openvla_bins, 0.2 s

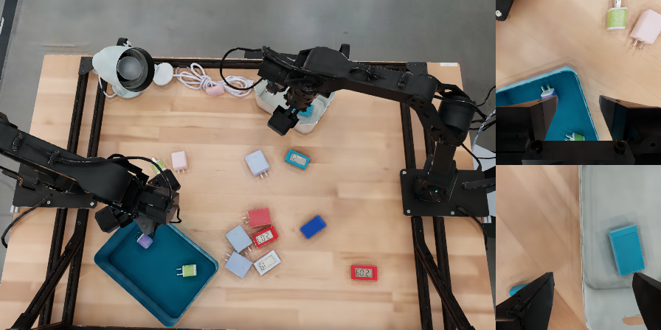R 112 -143 952, -8 12 99, 58 -80 14, 53. L -236 95 892, 1 28 96, 83 -53 15, 53. Camera 999, -1 -28 -96

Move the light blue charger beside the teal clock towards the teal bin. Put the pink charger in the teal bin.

116 145 128 135 125 145 174 135 109 135 129 132 140 173
